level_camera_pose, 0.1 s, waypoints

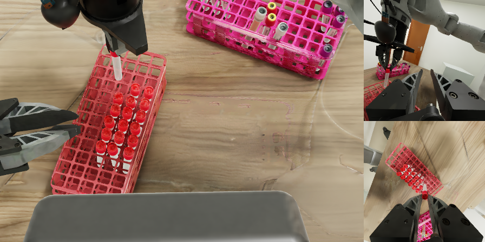R -78 664 433, -1 100 0, -50 0 87, 13. L -118 599 293, 97 0 24, 23 -30 -93, 25. Camera 842, 1 90 44, 100 -1 0
R481666358499600500450500587013 L470650323597500524523470407025

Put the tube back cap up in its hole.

R480670358499600500450500587000 L471650323597500523522470407026
